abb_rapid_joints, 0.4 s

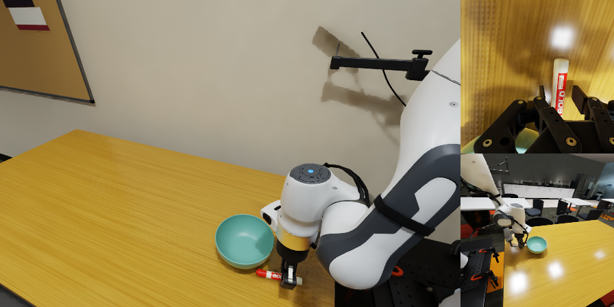R joints 22 13 -16 -151 11 164 -14, 427 32 20, 1 0 -100, -14 99 0, 44. Camera 448 391 612, 29 -79 -53, -94 -34 0
MoveAbsJ [22.4,13.0,-15.8,-150.7,11.5,163.7,-13.5], vmax, fine, tool0;
g_MoveTo 44.0;

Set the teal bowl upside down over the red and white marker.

MoveAbsJ [23.6,-1.0,-19.7,-152.0,-1.4,151.3,-4.6], vmax, fine, tool0;
g_MoveTo 43.4;
